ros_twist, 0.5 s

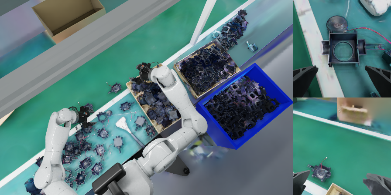R 462 -397 273, 73 33 -59, 40 -92 -1, 79. L 452 -17 61, -19 -46 -87, -92 38 -1, 69. Camera 61 -172 1260, 22 -18 -96, -62 -78 0

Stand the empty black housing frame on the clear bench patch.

right_twist: {linear: {x: 0.000, y: 0.000, z: 0.000}, angular: {x: 0.00, y: 0.00, z: 0.00}}
right_gripper: {position: 0.079}
left_twist: {linear: {x: -0.009, y: -0.017, z: -0.037}, angular: {x: 0.00, y: 0.01, z: 0.01}}
left_gripper: {position: 0.068}
